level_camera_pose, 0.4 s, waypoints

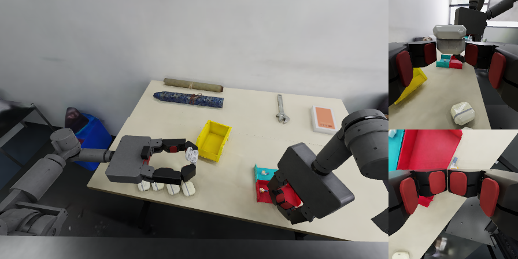R 308 699 245, -1 100 1, 34 1 -94, 2. L -4 556 355, 100 1 -8, -8 0 -100, 37. Base. Camera 1455, -1 74 67, 100 1 0
R577675311499600501534501406002 L499639339600501492492500400037 B500500500

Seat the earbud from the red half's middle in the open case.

R578673311500600500534500406041 L499639339600502492492500400028
